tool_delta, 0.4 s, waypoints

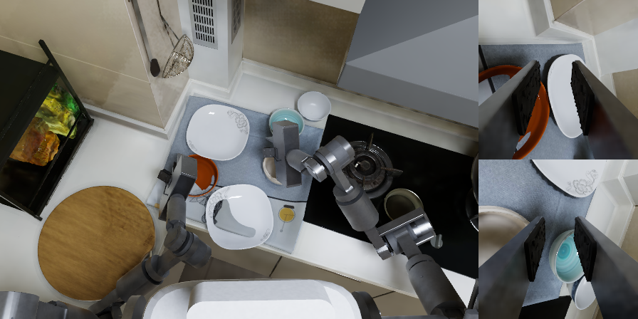R 117 1117 541, -24 78 58, -11 -61 78, 25. L -153 1115 481, -8 54 84, 42 -75 52, 25. Camera 1244, 2 92 40, 100 -2 0

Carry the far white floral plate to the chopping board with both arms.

R600455565503508469501 L501503499500500500501
